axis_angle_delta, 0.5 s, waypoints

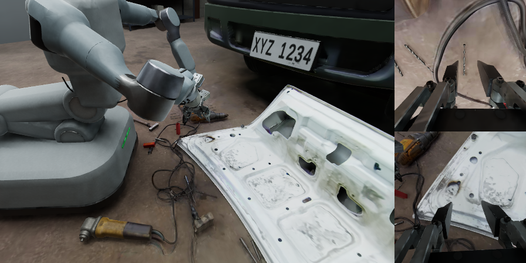R 421 49 269, 35 42 -84, 77 -64 0, 45. L 309 357 46, -25 -7 -96, 24 -97 1, 28. Camera 338 -831 829, 4 81 -58, 100 -5 0

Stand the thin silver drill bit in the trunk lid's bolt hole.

right position: 0.0 -0.1 -0.1; rotation: 0.32 0.90 -0.30 0.5; gripper: 4.4
left position: 0.0 0.2 -0.6; rotation: 0.90 0.15 -0.40 0.3; gripper: 2.7
